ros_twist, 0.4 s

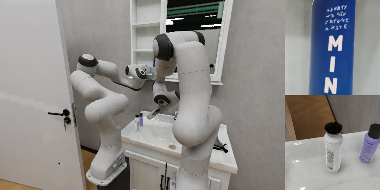R 393 127 134, 12 69 -71, 98 -17 0, 66. L 642 211 481, 89 -45 0, -45 -89 0, 33. Camera -506 -207 567, 88 40 -26, 42 -91 0

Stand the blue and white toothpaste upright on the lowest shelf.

right_twist: {linear: {x: -0.001, y: -0.002, z: 0.001}, angular: {x: 0.00, y: 0.01, z: 0.00}}
right_gripper: {position: 0.068}
left_twist: {linear: {x: -0.002, y: 0.000, z: -0.002}, angular: {x: 0.00, y: 0.02, z: 0.00}}
left_gripper: {position: 0.056}
